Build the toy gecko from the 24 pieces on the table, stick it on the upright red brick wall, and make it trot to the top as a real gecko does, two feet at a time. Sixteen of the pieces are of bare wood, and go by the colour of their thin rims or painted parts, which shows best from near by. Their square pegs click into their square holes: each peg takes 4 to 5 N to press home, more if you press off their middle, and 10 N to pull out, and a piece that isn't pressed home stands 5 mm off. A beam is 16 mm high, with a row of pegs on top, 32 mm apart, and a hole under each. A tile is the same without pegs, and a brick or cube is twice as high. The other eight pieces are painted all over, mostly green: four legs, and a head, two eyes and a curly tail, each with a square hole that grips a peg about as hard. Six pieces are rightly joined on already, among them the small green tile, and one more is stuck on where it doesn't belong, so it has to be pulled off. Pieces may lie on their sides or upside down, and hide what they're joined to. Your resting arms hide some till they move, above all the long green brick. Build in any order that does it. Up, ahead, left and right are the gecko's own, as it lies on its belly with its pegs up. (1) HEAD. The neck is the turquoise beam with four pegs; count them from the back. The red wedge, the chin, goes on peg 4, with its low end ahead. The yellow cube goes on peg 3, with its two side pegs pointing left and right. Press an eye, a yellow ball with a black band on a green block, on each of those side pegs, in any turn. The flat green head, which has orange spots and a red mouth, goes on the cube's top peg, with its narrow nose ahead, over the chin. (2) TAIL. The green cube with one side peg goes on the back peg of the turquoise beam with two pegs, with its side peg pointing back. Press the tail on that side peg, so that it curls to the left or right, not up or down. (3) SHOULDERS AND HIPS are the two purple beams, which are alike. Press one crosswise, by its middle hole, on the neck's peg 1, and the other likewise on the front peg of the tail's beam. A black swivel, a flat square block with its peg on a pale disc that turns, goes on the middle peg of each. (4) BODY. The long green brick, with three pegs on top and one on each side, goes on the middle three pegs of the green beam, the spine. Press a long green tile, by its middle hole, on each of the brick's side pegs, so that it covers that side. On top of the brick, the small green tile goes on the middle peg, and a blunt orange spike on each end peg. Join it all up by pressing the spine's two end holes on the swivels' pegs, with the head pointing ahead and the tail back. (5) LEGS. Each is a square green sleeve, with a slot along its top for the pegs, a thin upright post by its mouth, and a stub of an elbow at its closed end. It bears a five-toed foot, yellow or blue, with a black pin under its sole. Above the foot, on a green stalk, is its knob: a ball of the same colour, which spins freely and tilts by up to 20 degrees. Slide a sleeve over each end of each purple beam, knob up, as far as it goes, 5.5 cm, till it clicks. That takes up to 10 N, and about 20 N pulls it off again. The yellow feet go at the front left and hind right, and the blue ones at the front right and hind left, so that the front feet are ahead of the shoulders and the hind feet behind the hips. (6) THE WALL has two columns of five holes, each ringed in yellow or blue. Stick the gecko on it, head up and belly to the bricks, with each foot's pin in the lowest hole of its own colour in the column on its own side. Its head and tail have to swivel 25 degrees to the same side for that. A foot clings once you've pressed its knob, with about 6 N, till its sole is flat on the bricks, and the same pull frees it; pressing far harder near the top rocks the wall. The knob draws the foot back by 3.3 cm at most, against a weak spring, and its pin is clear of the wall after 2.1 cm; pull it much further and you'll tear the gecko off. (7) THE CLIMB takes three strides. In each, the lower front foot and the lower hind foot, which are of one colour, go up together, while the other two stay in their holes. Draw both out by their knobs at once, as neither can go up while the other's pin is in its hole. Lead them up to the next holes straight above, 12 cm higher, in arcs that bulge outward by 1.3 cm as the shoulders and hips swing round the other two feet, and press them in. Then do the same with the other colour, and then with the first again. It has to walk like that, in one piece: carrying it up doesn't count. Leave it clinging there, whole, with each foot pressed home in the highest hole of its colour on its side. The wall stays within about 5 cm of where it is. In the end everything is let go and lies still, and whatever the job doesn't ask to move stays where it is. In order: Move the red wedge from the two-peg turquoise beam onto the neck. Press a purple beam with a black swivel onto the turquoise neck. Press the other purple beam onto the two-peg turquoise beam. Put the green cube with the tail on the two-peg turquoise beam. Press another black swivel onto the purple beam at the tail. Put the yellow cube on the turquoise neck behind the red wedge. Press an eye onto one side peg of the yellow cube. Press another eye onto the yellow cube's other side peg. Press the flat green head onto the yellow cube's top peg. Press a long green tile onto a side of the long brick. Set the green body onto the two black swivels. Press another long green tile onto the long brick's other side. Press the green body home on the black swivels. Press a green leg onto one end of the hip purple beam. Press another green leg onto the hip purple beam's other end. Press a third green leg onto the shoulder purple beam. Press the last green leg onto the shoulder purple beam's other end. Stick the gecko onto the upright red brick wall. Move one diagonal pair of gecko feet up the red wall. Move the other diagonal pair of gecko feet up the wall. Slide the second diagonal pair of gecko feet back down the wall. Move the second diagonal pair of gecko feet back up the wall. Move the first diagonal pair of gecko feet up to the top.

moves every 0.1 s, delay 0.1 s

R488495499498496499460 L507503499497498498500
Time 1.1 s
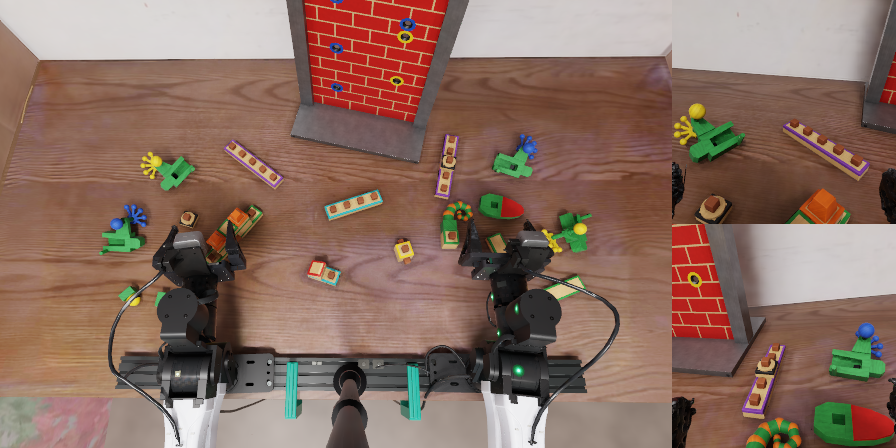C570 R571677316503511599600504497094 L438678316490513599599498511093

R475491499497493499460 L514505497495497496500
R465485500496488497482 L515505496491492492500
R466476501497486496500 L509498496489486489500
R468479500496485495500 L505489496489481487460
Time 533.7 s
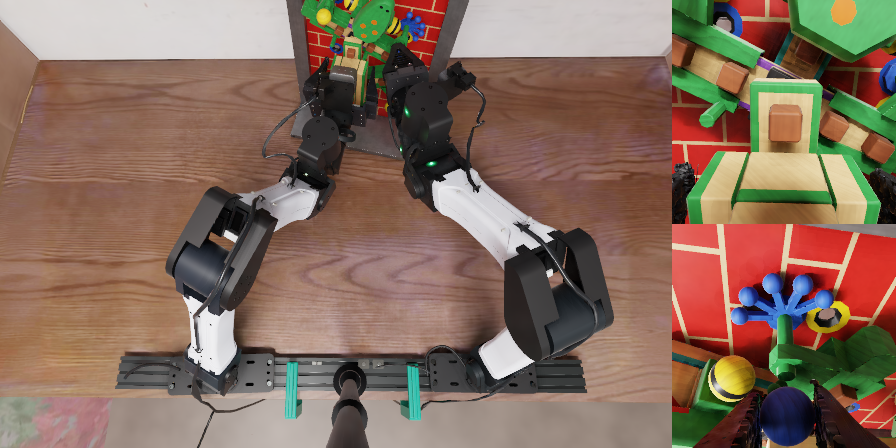C570 R526644383489504599517598498024 L506655385524484596597498475081

L491527470493500503500
L489530463491500504500
L493532472491500504500
L492526480489501497500
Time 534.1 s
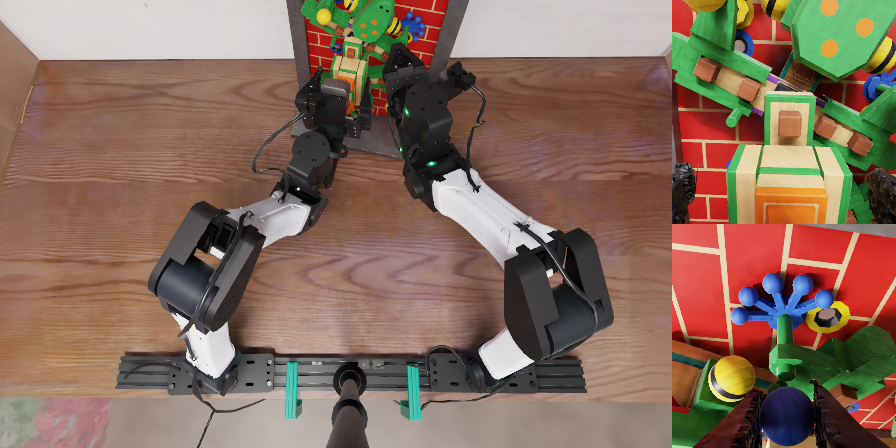C570 R526644383489504599517598498024 L502652376525482595597497474081

L490523485486502491500
L488518487483503486500
L487512490483504482500
L488511494483504480500
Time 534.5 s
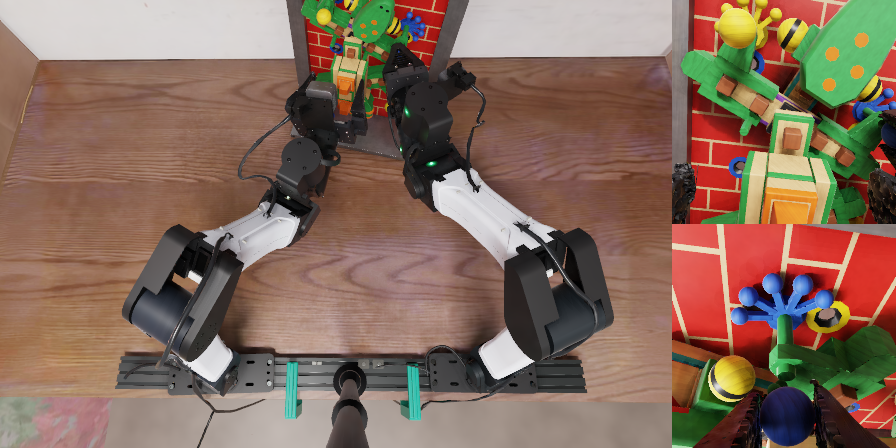C570 R526644383489504599517598498024 L499646370525484595595484473081

L489515497482505480500
L490515502482506480468
L492510504483506479468
L494503508484506478485
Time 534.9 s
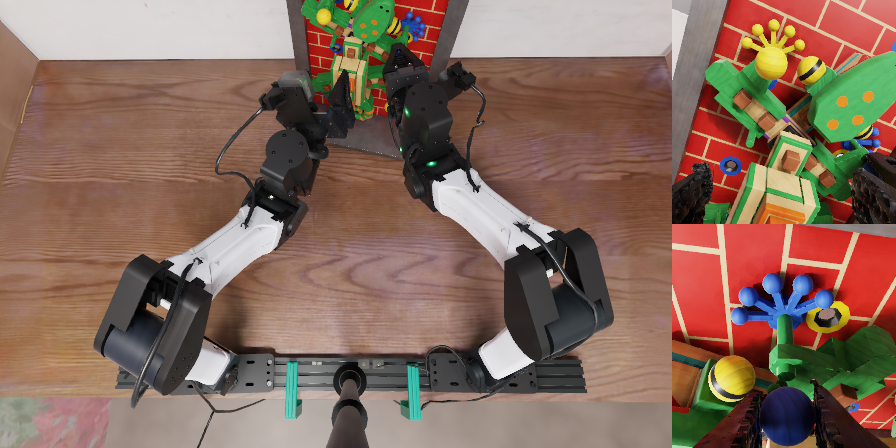C570 R526644383489504599517598498024 L495640368525489596587460473058

L496497510485507477500
L497496512486507477500
L498498514485507477500
L501501519485507478500
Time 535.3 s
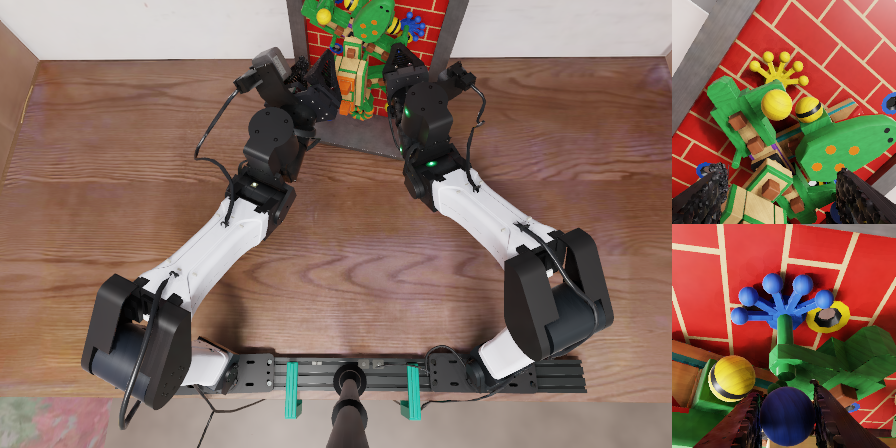C570 R526644383489504599517598498024 L491631370528492596571435474051

L503502522485507478500
L507507528485506479500
L510519532484506483500
L512533532484505488500
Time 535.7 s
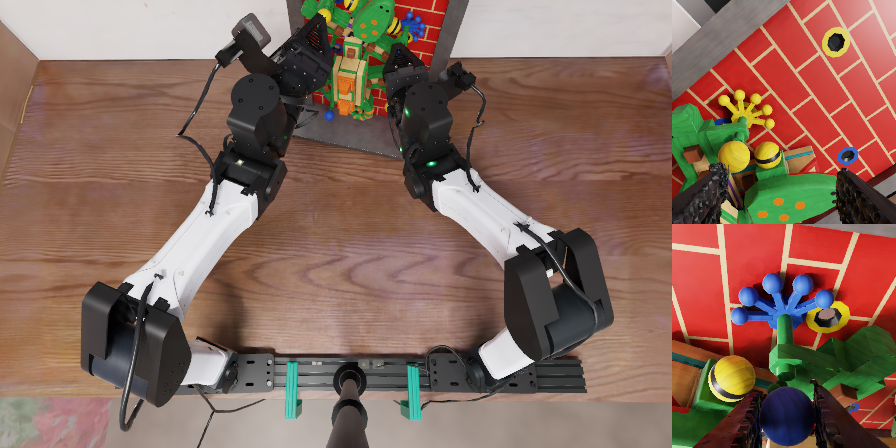C570 R526644383489504599517598498024 L491619374530489595554420473051

L512541531485504494500
L511542529487502499500
L510541528489501501500
L508542526490501503500
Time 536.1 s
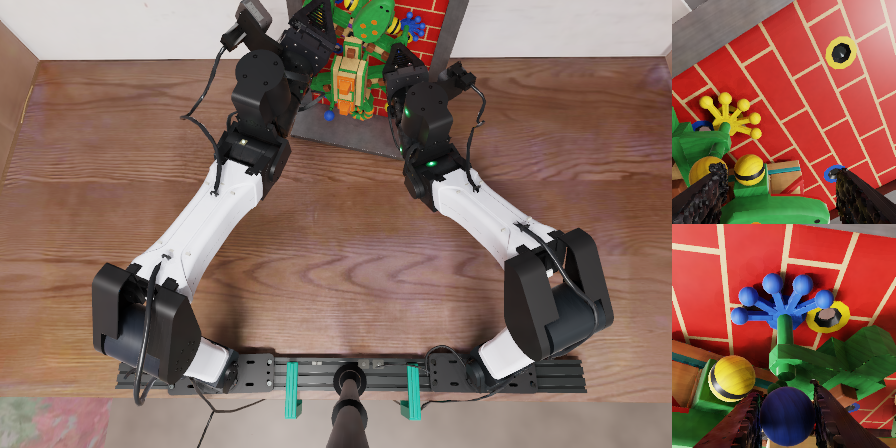C570 R526644383489504599517598498024 L493618380532490594545414475051

L507543523490501504500
L507543522490501504500
L507542523490501504500
L507543524490501504500
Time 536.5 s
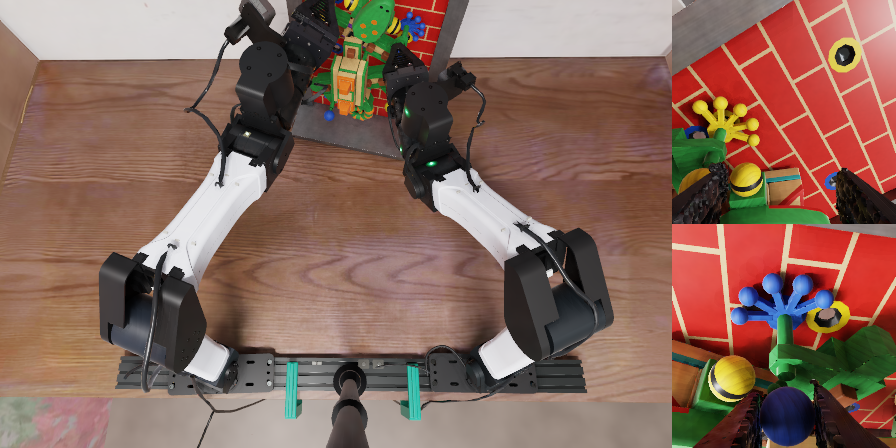C570 R526644383489504599517598498024 L494618382533489594544414475051

L507545524489500504500
L507545522489500504500
L506545519490500504500
L505544517490500504500
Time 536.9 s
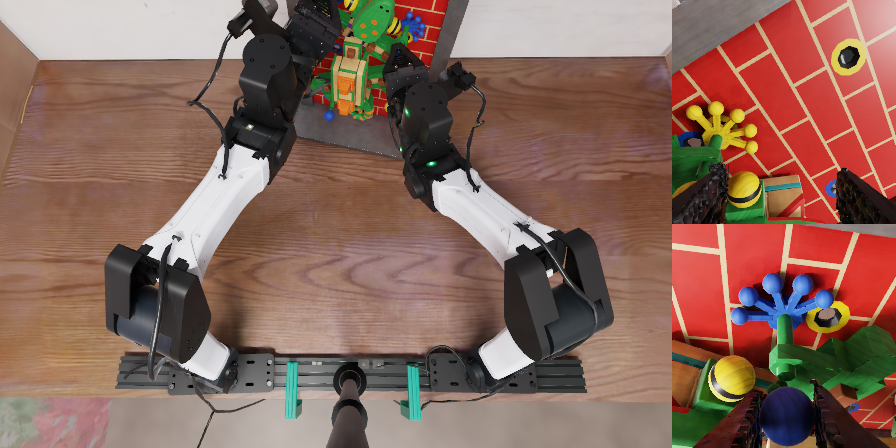C570 R526644383489504599517598498024 L495617385533490594544414475051

L504544516490500504500
L505544516490500504500
L505544516490500504500
L504544516490500504500
L504544516490500504500
L505544516490500504500
L505544516490500504500
L505544516490500504500
L504544516490500504500
L504544516490500504500
L504540514491500504500
L503534512492500503500
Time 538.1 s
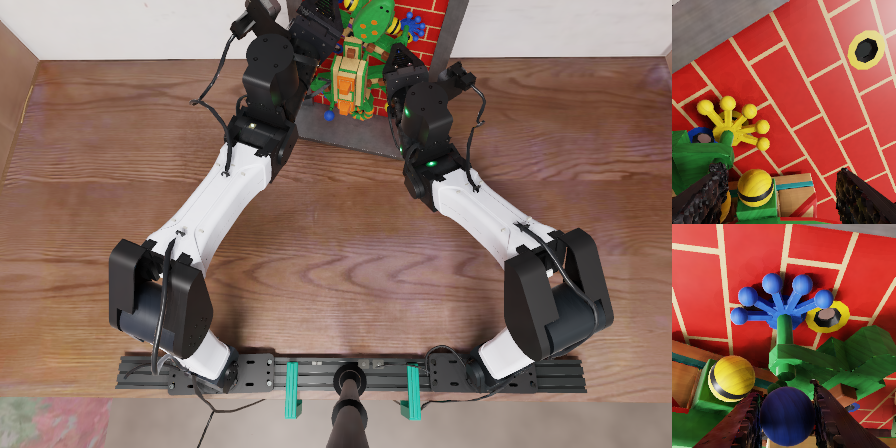C570 R526644383489504599517598498024 L495620386533492594545414477050

L503534512492500503500
L503534512492500503500
L503534511492500503500
L503534512492500503500
L503534510492500503500
L503534510492500503500
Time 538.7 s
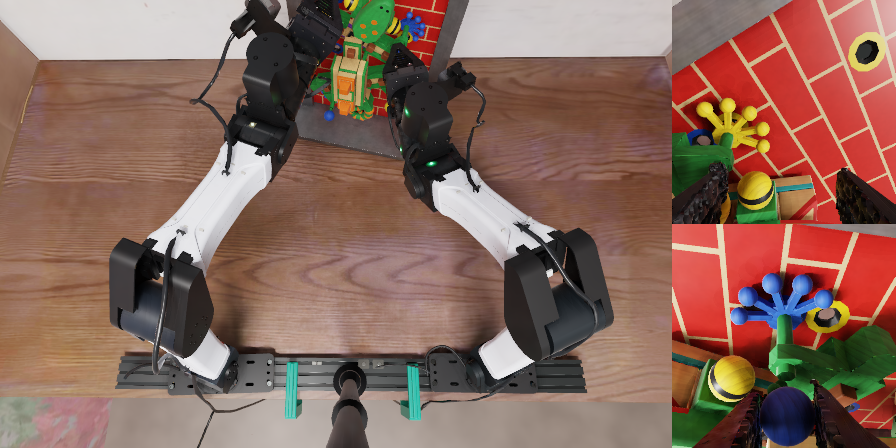C570 R526644383489504599517598498024 L495620386533492594545414477050

L503534509492501503500
L503534509492501503500
L504534509492501503500
L505533509492501503500
L505533508493501503500
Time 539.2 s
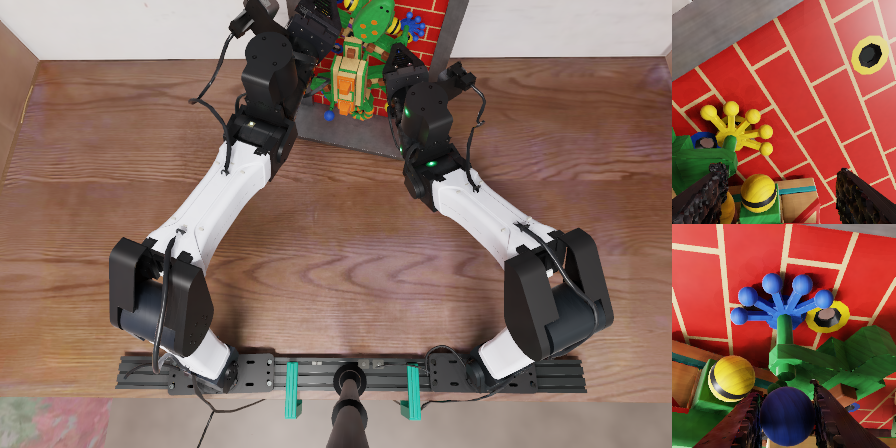C570 R526644383489504599517598498024 L494620387532492594545413477050

L506533508493501503500
L506533508493501503500
L506533508493501503500
L500500500500500500500
hold
hold
hold
hold
L500500500
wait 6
L498500494
L496501487
L494502481
L492503475
L493507478499500500500
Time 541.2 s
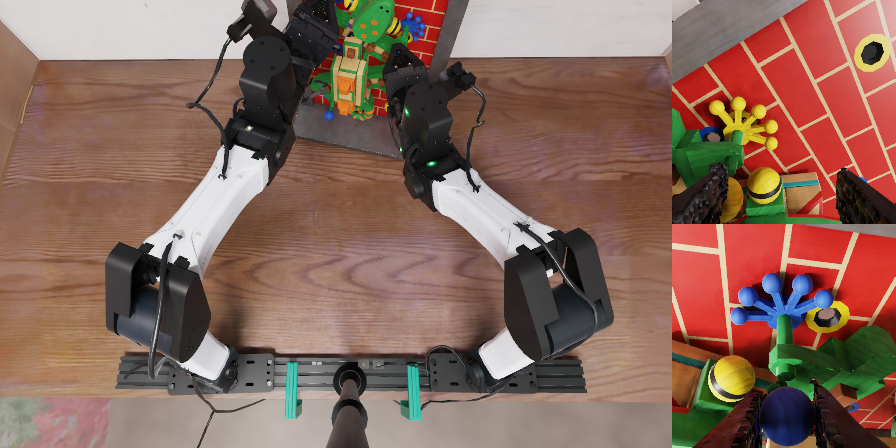C570 R526644383489504599517598498024 L493621384532493594545413478050

L494512483498500501500
L496513489
L498515494498500501500
L499513496498500501500
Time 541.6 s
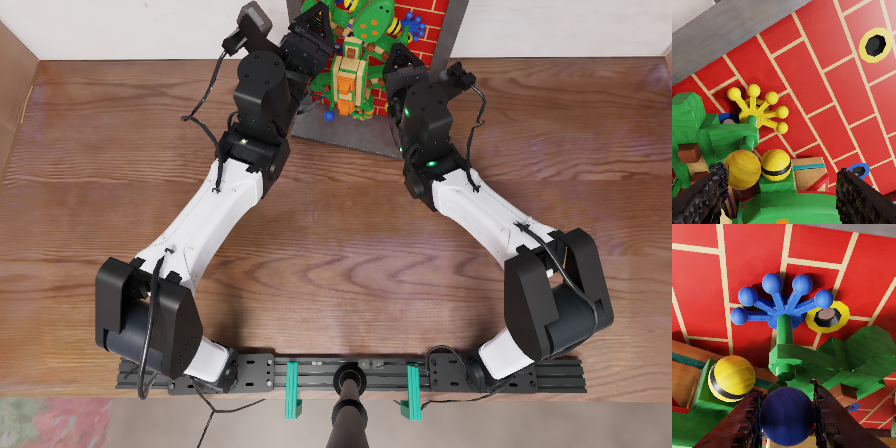C570 R526644383489504599517598498024 L492624381532495595546413480050

L499513497
L500514498497500501500
L500516498497500501500
L501517499496500502500
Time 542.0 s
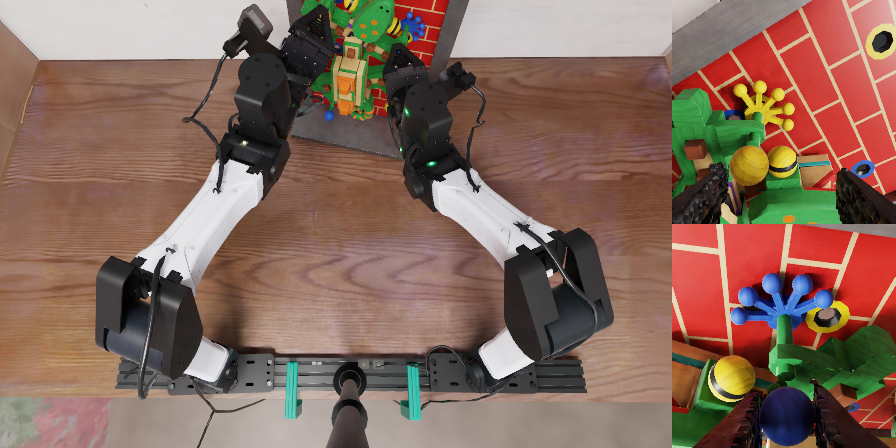C570 R526644383489504599517598498024 L492625381532495595546413480050

L501520500496500502500
L501521501496500502500
L500519501496500502500
L501519501496500502500
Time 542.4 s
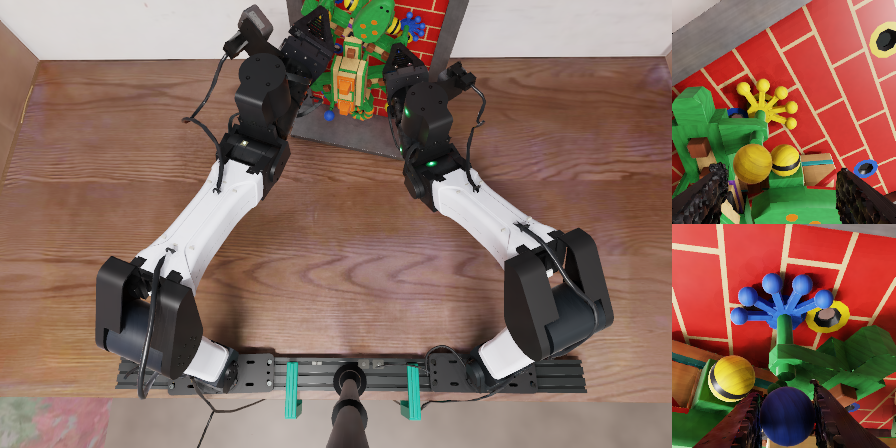C570 R526644383489504599517598498024 L492625381532496595546413481050

L501519500496501502500
L501519500497501502500
L502518500497501502500
L501519500497500502500
L501518501497500502500
L501518501497500502500
L501518501497500501500
L501518501497500501500
L501518501497500502500
L501518501497500502500
L501518501497500502500
L501518501497500502500
L501518501497500502500
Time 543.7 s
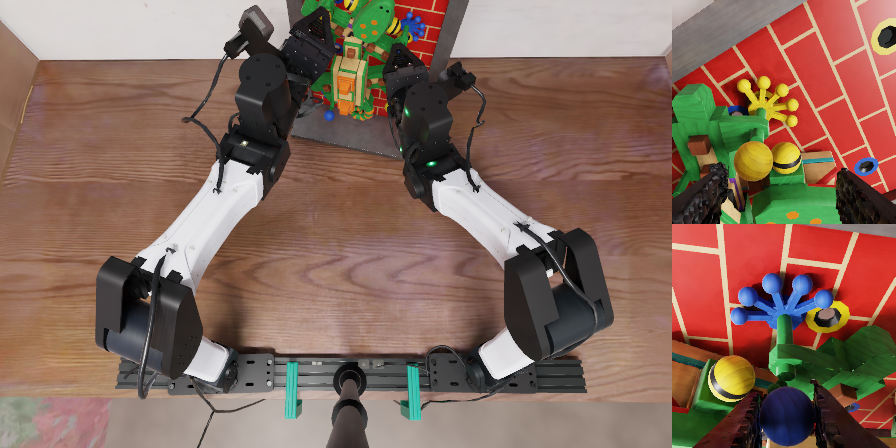C570 R526644383489504599517598498024 L492626381533497594546413481050

L501516501497500501500
L500510500
L500504500
hold
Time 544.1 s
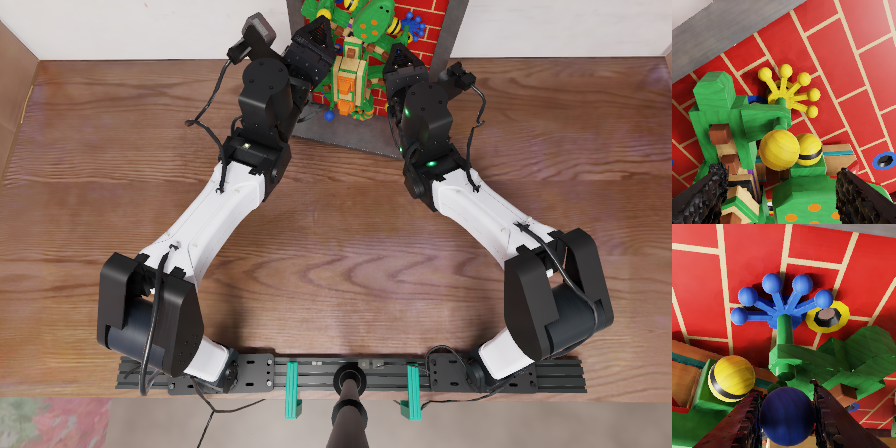C570 R526644383489504599517598498024 L492630381533500595547413484050

hold
L503501506
L505501511
L505499512
L504488512
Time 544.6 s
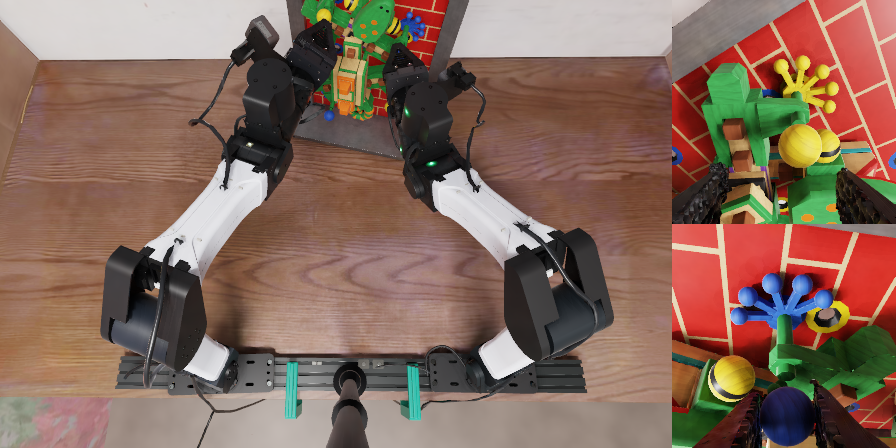C570 R526644383489504599517598498024 L493634383533503594548413486050

L503480510504500499500
L504479510504500499500
L504483509503500499500
L504486509503500499500
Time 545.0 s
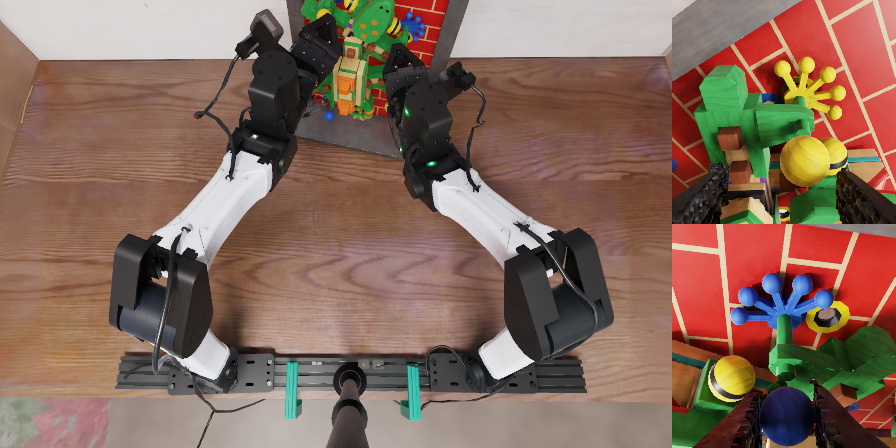C570 R526644383489504599517598498024 L494633386533502594548413486050

L503486509503500499500
L503485508503500499500
L502484506503500499500
L501484503503500499500
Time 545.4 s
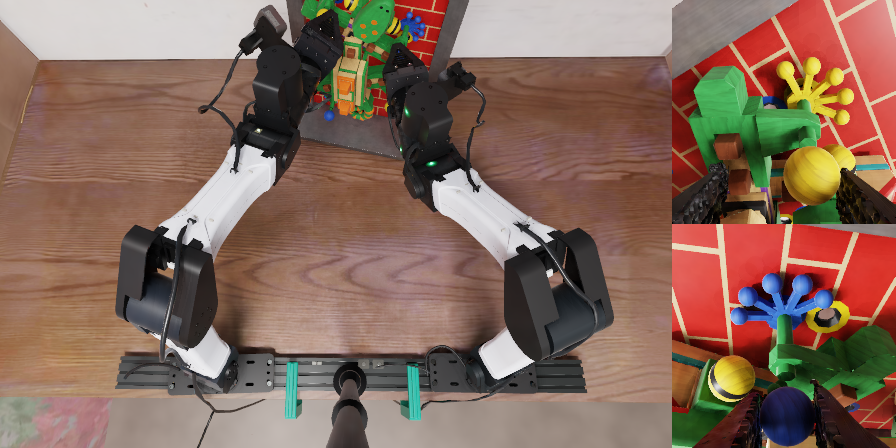C570 R526644383489504599517598498024 L495634388533502594548413486050

L501485502503500499500
L501485502
L501485502
L501485502
L501485501503500499500
L500485501503500499500
L500487501
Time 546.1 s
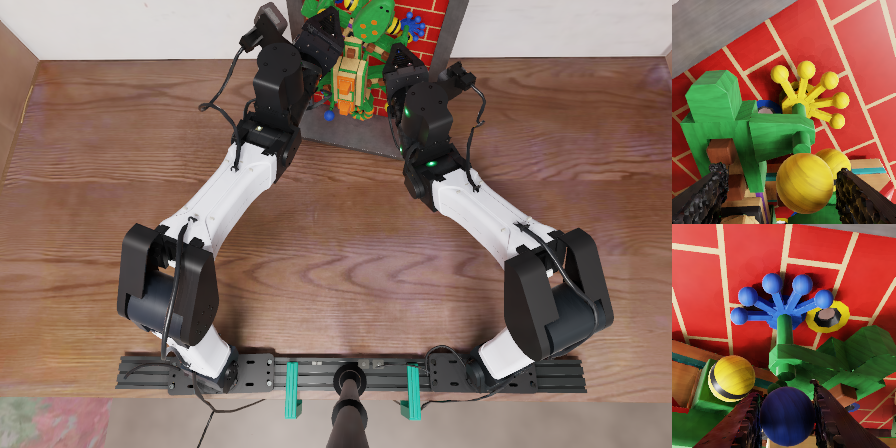C570 R526644383489504599517598498024 L495633389533502594548413485050

L500489501
L500489501
L500490500
L500490500
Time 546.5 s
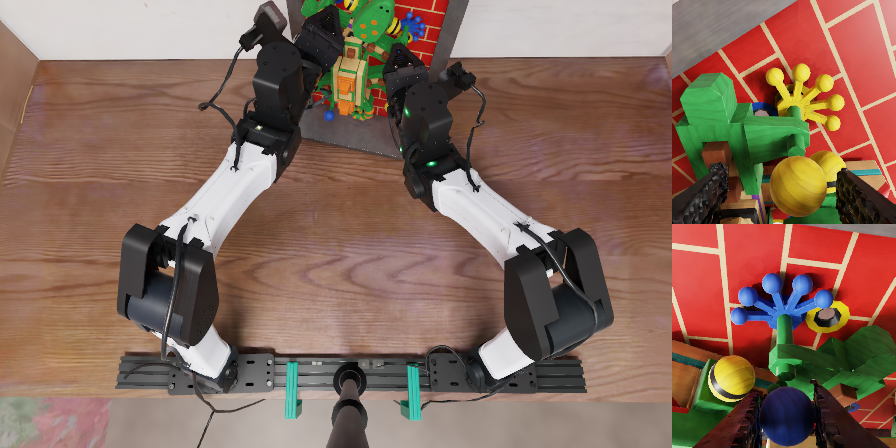C570 R526644383489504599517598498024 L495632389533501594547413485050

L500490501
L500490500
L500491500
L500491500
L500491501
L500491501
L500491500
L500491500
L500491501
L500491500
L500491500
L500491501
L500491500
L500491500
L500491500
L500491501
L500491500
L500492500
L500493500
L500493500
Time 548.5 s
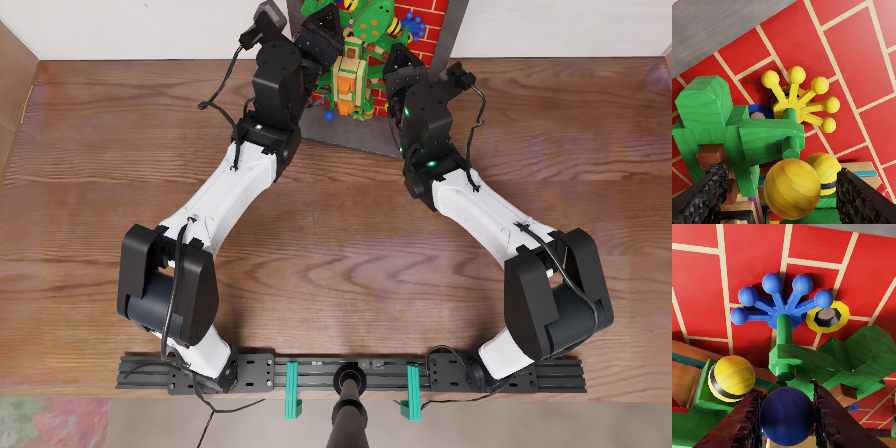C570 R526644383489504599517598498024 L496632389533501594547413484050

L500493500
L500493500
L500493500
L500494500
L500497500
hold
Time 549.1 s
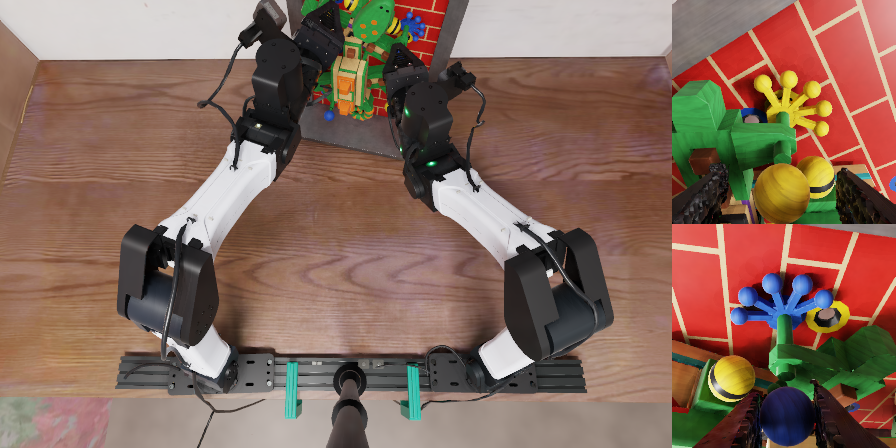C570 R526644383489504599517598497024 L496630389533500594547413483050

hold
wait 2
L500499500500500500463
L500499500500500500463
L500499500500500500483
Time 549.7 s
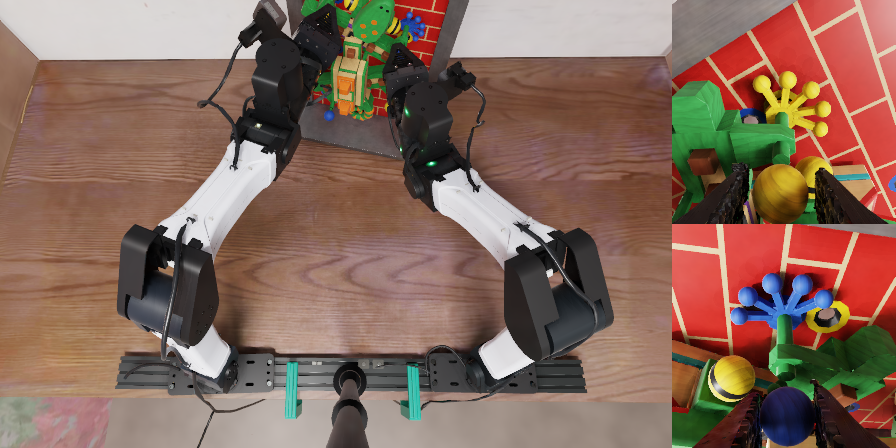C570 R526644383489504599517598497024 L496630389533500594547413484027

L500499500500500500491
L500499500500500500491
L500499500500500500491
L499500504
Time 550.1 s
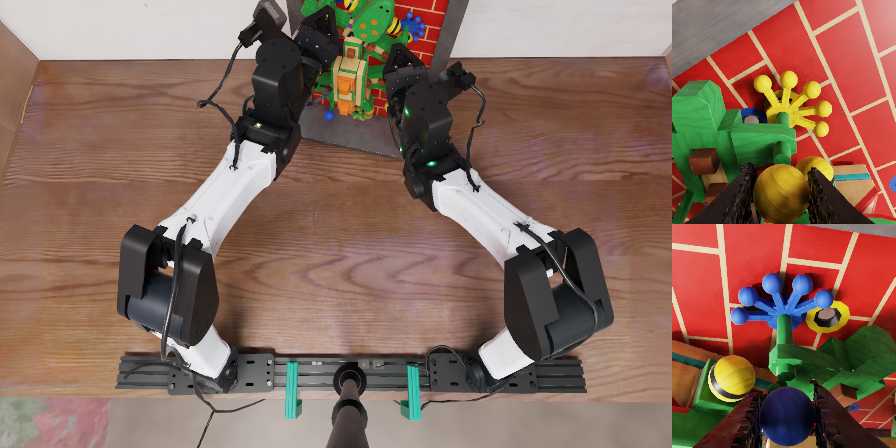C570 R526644383489504599517598497024 L496630389533500594547413484023

L499500507500499500490
L498503510
L498505513500498501490
L497507512
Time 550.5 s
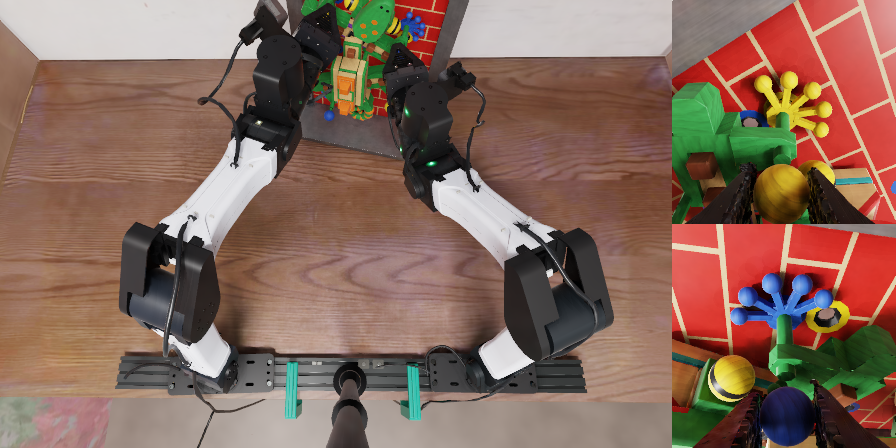C570 R526644383489504599517598497024 L496630390533500594547413484023

L496508509
L496510508
L496510508
L497507506
L498503504499499501490
L499500502500500500490
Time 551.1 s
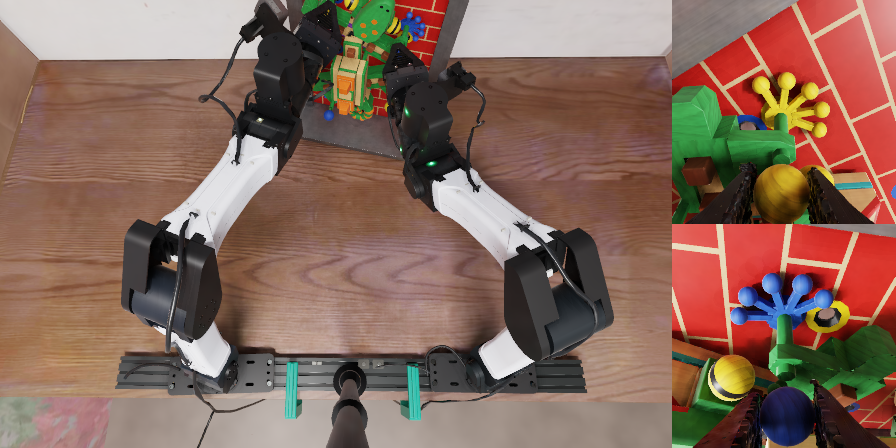C570 R526644383489504599517598497024 L496630391533500595547413484023

L500498500
L499498500
L499498500
L500498500
L499498501
hold
L499498501
hold
L499498501
L499498500
hold
L499498501
L499498501
L499498500
L499498501501500500536
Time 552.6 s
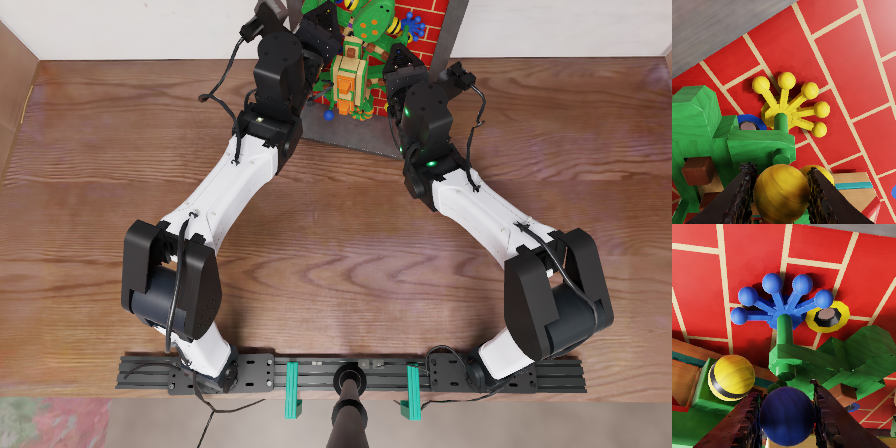C570 R526644383489504599517598497024 L496630391533500594547413484023

L499498501501500500536
L499498500501500500520
L499499500
L499499500
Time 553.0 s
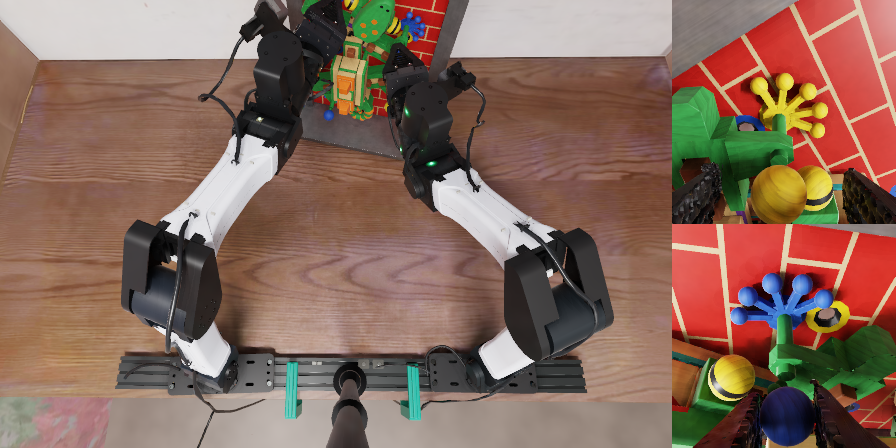C570 R526644383489504599517598497024 L496630391533500594547413484057

L499499500
L493501487
L486502474499500499500
L485505472
L483511474498500497500
L482523477496499495500
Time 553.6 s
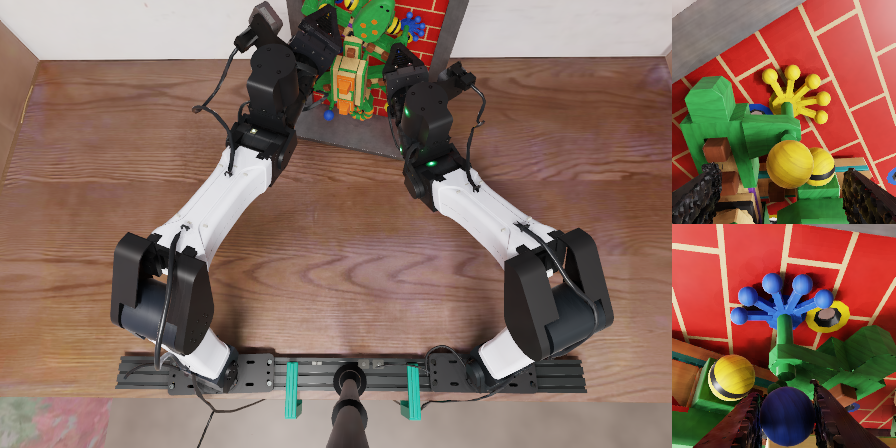C570 R526644383489504599517598497024 L494630386533500594547413483057

L482537479493499495500
L485543483492500494500
L488542485494500494500
L490540486494500493500
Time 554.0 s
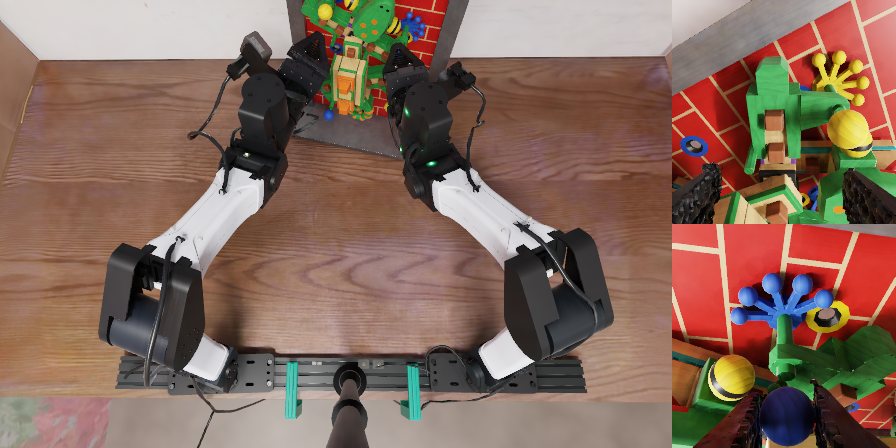C570 R526644383489504599517598497024 L489641381532503595544411488057

L492543487493500494500
L493546489493500494500
L494549491493499494500
L495557493491499494500
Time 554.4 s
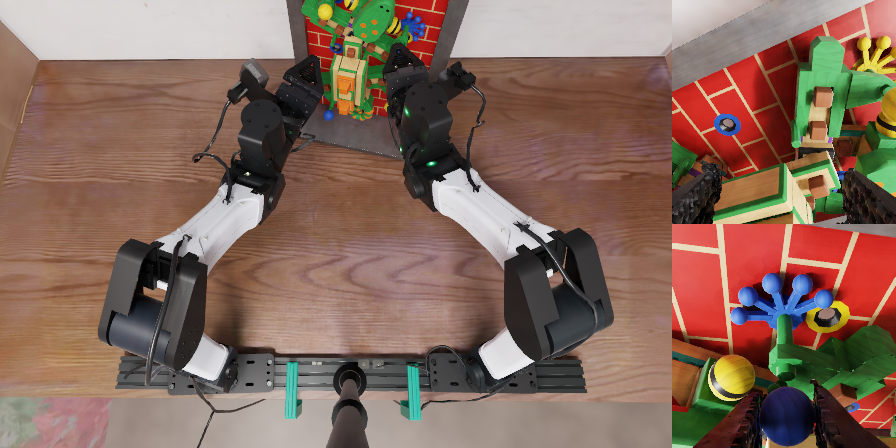C570 R526644383489504599517598497024 L487650378533502595538408489057

L496564495489499495500
L496562495489499495500
L497561495489499495500
L498560496490499495500
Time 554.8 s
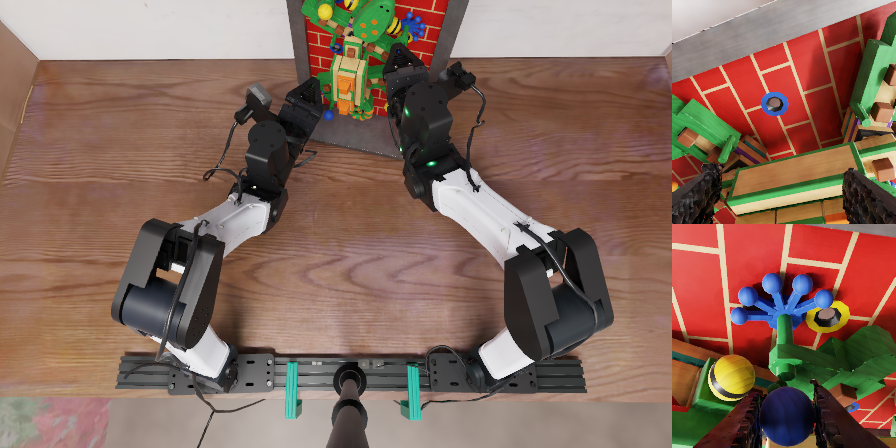C570 R526644383489504599517598497024 L487666378533505594533406494057

L499559496490499495500
L501560497489499495500
L504559498489499495500
L504556498490499495500
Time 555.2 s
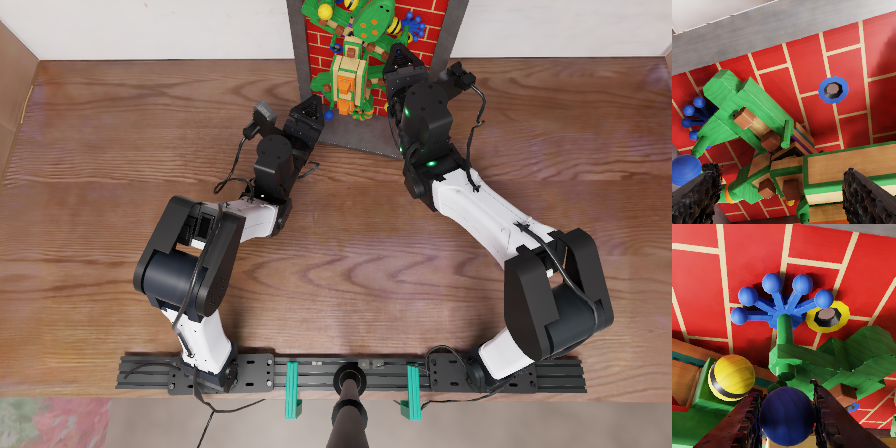C570 R526644383489504599517598497024 L488680379533509594528404499057

L508550502490498494500
L513540505491498494500
L516528508494499494500
L510513506497498495500
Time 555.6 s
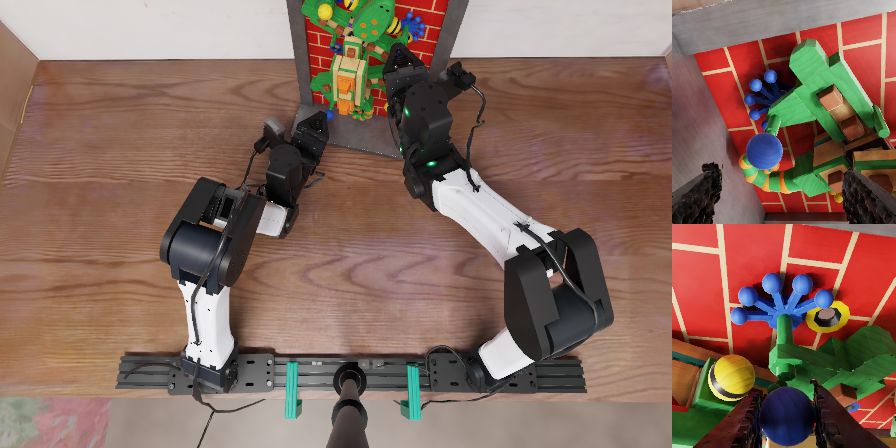C570 R526644383489504599517598497024 L491694380534516593525404507057

L505507508498498497500
L504505510499498498500
L505506512
L504510509497498499500
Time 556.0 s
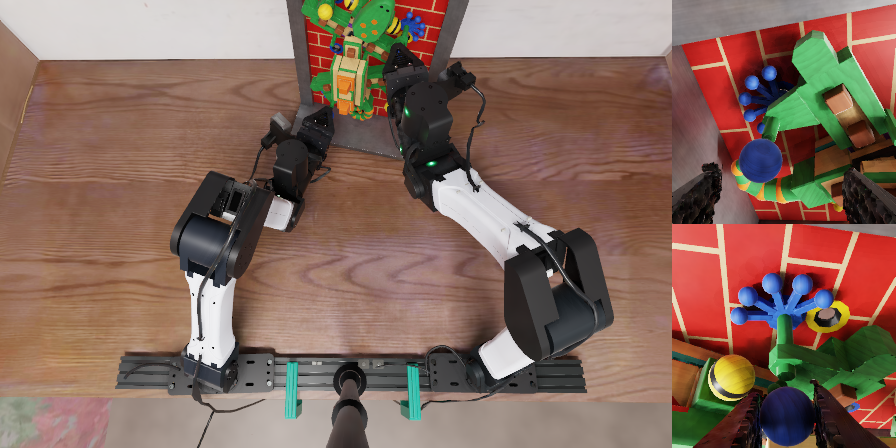C570 R526644383489504599517598497024 L493694384534514593522403507057

L502510505497498499500
L502509504498498499500
L502509505498498499500
L502509506497498500500
